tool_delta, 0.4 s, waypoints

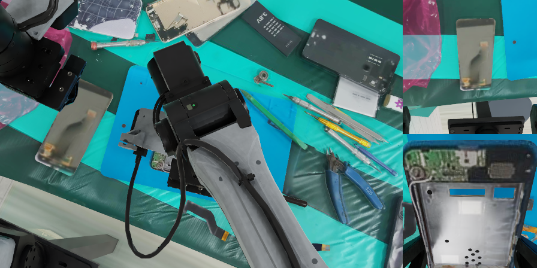R 9 679 103, 0 100 1, 24 -1 97, 73. L -205 578 187, 2 100 -2, 91 -3 -41, 97. Camera 750, 1 98 19, 100 -1 0

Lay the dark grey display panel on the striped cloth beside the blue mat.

R530505542502498506497 L494497488503500500501
